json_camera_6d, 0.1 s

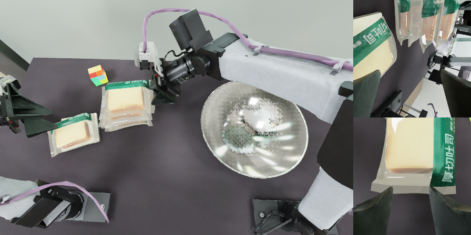R -70 -68 502, -84 33 43, -15 -90 41, 51. L -366 3 492, 82 -21 54, 40 -47 -79, 86. Camera 561, -2 -39 -92
{"right": {"position": [-0.070, -0.068, 0.502], "rotation": [-0.519, -0.279, -0.808, -0.146, -0.902, 0.405], "gripper": 0.051}, "left": {"position": [-0.366, 0.003, 0.492], "rotation": [-0.417, -0.859, 0.297, 0.398, -0.466, -0.790], "gripper": 0.086}}

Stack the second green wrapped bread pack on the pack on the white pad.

{"right": {"position": [-0.070, -0.068, 0.502], "rotation": [-0.519, -0.278, -0.808, -0.146, -0.903, 0.405], "gripper": 0.050}, "left": {"position": [-0.299, -0.044, 0.489], "rotation": [-0.349, -0.884, 0.312, 0.328, -0.427, -0.842], "gripper": 0.087}}
